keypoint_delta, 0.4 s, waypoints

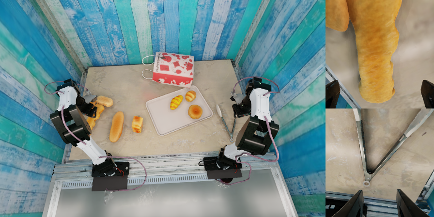R 394 844 430, 0 100 -1, 96 1 27, 34. L -452 881 470, 0 100 0, 94 0 -33, 84. Camera 980, -2 87 49, 100 2 0

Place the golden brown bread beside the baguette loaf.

R500500500496500498505500501 L494568500504500500496500502
